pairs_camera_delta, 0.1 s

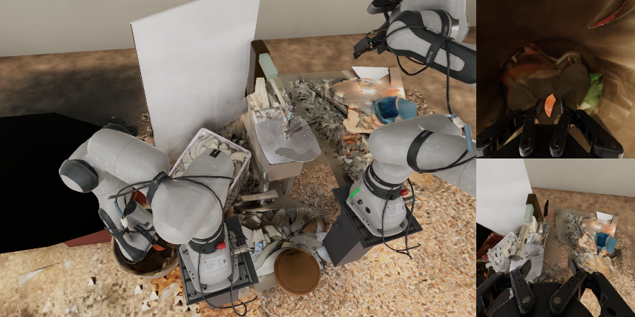R 436 -354 1003, -16 15 98, 96 -22 19, 89. L -386 396 1362, 6 61 79, 18 -78 59, 49. Camera 990, 1 -59 -81

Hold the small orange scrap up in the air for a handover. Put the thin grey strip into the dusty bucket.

L: position x=+1 y=-1 z=-2 rotation rx=-0.1 ry=+0.2 rz=-0.1 grip=-1
